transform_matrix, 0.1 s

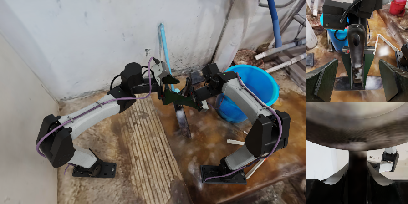R 257 -61 259, -13 82 -56, -99 -14 2, 24. L 256 -57 344, 15 -99 2, -99 -15 0, 75. Camera -165 46 877, 55 0 -84, 3 -100 2
right matrix: 0.062 -0.990 -0.127 0.257 -0.552 -0.141 0.822 -0.061 -0.832 0.019 -0.555 0.259; gripper: 0.024
left matrix: 0.000 -0.989 0.146 0.256 0.023 -0.146 -0.989 -0.057 1.000 0.004 0.022 0.344; gripper: 0.075

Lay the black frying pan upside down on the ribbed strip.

right matrix: 0.069 -0.990 -0.124 0.256 -0.549 -0.142 0.824 -0.061 -0.833 0.011 -0.553 0.261; gripper: 0.000
left matrix: -0.023 -0.982 0.186 0.265 0.094 -0.188 -0.978 -0.080 0.995 -0.005 0.097 0.356; gripper: 0.061
